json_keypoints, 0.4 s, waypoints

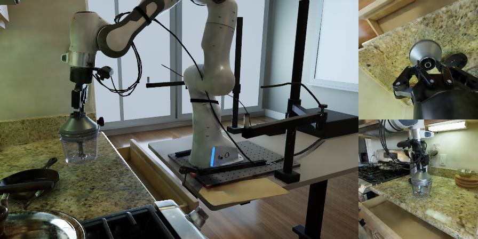R 465 -89 177, 14 -6 -99, 30 95 -2, 56. Camera 538 982 416, -38 -89 -25, -92 39 0
{"arm": {"points": [448.3, -82.3, 295.6, 453.1, -125.8, 177.5, 476.0, -52.8, 176.4]}}

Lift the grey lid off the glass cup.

{"arm": {"points": [441.1, -53.0, 348.5, 456.6, -76.3, 230.5, 465.9, -41.8, 230.3]}}
